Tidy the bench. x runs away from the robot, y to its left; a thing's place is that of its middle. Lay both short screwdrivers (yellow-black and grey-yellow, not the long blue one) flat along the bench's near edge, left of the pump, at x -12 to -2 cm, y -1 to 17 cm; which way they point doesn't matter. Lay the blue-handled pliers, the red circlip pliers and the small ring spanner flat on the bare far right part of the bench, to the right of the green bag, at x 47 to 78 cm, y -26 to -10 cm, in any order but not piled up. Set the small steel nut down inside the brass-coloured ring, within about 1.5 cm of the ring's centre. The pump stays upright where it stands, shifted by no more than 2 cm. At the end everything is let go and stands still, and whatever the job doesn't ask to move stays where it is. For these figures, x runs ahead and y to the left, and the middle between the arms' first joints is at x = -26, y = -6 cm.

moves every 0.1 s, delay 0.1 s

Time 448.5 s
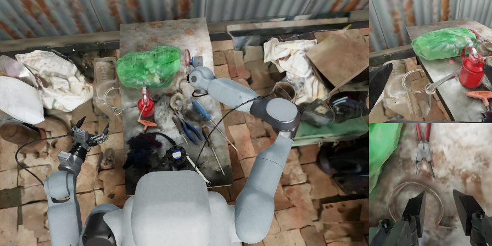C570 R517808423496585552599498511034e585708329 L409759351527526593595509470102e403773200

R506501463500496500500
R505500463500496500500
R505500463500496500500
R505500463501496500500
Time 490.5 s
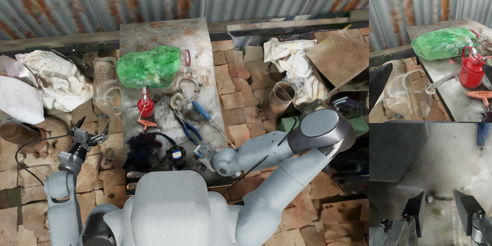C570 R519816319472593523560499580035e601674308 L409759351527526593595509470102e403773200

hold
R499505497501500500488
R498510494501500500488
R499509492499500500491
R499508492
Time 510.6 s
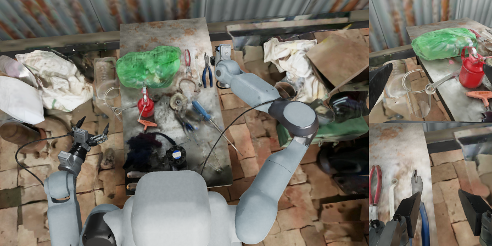C570 R546794447501570571600498500047e595703323 L409759351527526593595509470101e403773200

hold
hold
hold
hold
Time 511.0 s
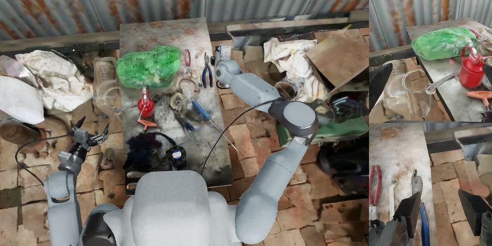C570 R546794447501570571600498500047e595703323 L409759351527526593595509470101e403773200

done
